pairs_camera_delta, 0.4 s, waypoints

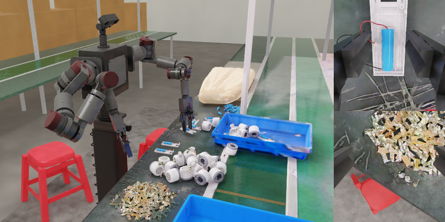R -171 197 1496, 29 94 19, 30 10 -95, 82. L 128 110 2099, 7 96 27, -72 24 -65, 38. Camera 863, 0 -94 -34

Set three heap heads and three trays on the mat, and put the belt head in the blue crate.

R: rotation rx=+0.0 ry=+0.0 rz=+0.1 | L: position x=-73 y=+21 z=-42 rotation rx=-0.3 ry=-23.2 rz=-8.3 grip=-14
